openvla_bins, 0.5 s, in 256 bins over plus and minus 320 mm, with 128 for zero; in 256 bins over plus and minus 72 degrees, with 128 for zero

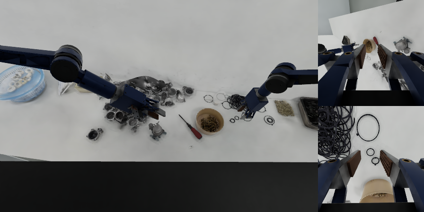R 452 43 828, -1 52 86, 3 85 -52, 41. L 0 32 571, 70 37 61, -71 37 60, 26. Base. Head 0 58. Camera 778, 0 -52 -85

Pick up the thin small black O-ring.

129 134 138 128 128 128 141 128 128 128 128 128 128 96 128 128 128 128 128
